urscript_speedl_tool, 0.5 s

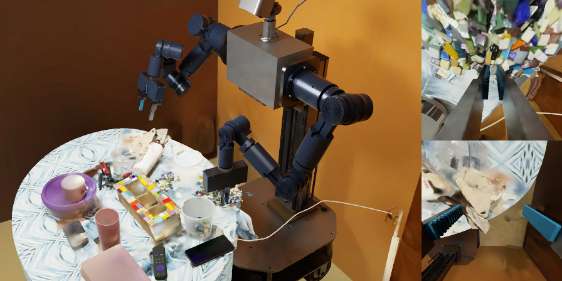R -286 1149 1898, -24 96 -15, -55 -1 83, 91. L 53 1264 1439, 0 100 0, 92 0 40, 10. Camera 1279, 0 56 83, 100 0 0

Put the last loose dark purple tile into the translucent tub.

speedl(in_tool([0.000, 0.000, 0.000, 0.00, 0.00, 0.00]), a=5) # right
rq_move(1) # right
speedl(in_tool([-0.032, -0.042, -0.151, 0.00, -0.01, 0.01]), a=5) # left
rq_move(247) # left
